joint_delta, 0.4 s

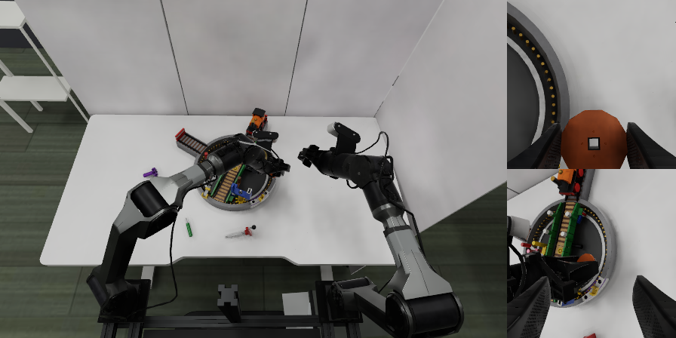R joints 9 70 -63 17 51 19, 312 -207 282, 57 33 -75, -12 -87 -48, 61. L joints -48 126 -110 -6 50 -27, 357 -118 143, 23 -43 -87, -34 -88 34, 45. Camera -106 -36 939, 51 -2 -86, 1 -100 3

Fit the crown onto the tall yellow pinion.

R478544493603520597501 L622448557204543695455
